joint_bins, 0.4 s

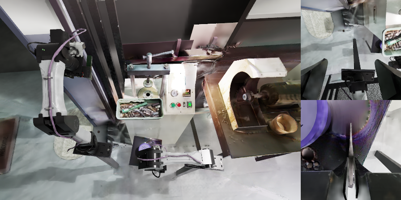R joints 96 181 63 35 36 74, 41 -64 -366, 56 16 -81, 33 -94 5, 8. L joints 12 86 109 -87 5 10, 276 359 298, 46 1 -89, 2 -100 0, 87. Camera -165 -10 936, 48 3 -88, 11 -99 2

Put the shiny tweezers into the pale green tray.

129 50 65 126 126 106 0 128 128 128 128 128 128 255
